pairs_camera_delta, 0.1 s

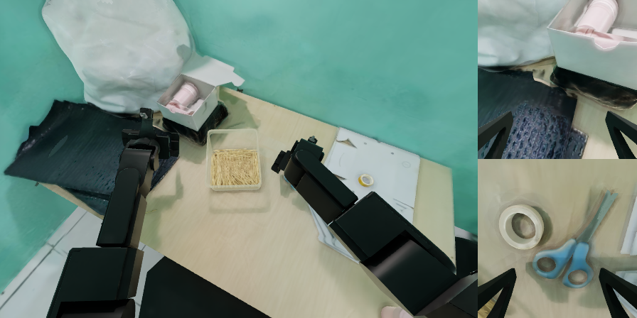R 173 60 682, 2 43 90, 86 45 -24, 91. L -247 -72 642, -10 -46 88, 99 7 14, 99. Base. Camera 645, 0 -50 -87

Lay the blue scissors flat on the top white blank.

R: position x=+2 y=+2 z=+4 rotation rx=+0.0 ry=+0.3 rz=-0.5 grip=+1 | L: position x=+0 y=+0 z=+0 | base forward=+0 left=+0 turn_left=+0.0
